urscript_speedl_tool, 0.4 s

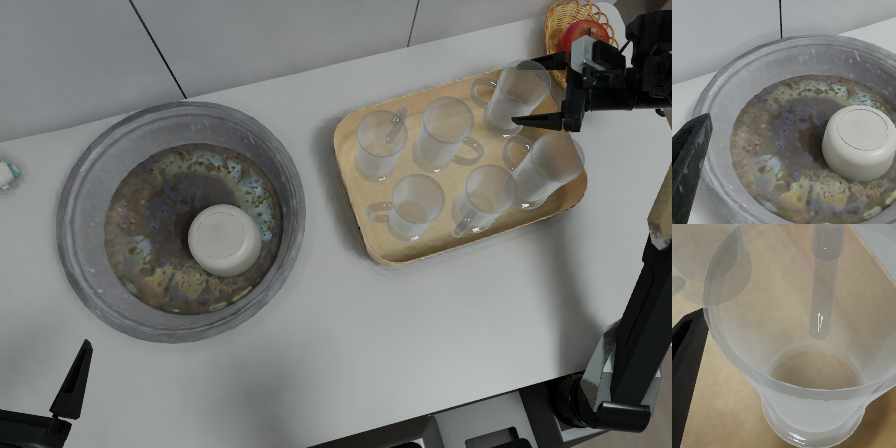R 281 726 388, -89 41 17, 19 -1 98, 84. L -288 521 13, 15 30 94, 99 0 -16, 91. Camera 839, 0 97 25, 100 0 0

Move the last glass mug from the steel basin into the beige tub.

speedl(in_tool([0.041, 0.001, -0.051, -0.01, 0.18, 0.01]), a=5) # right
rq_move(20) # right
speedl(in_tool([0.000, 0.000, 0.000, 0.00, 0.00, 0.00]), a=5) # left
rq_move(0) # left
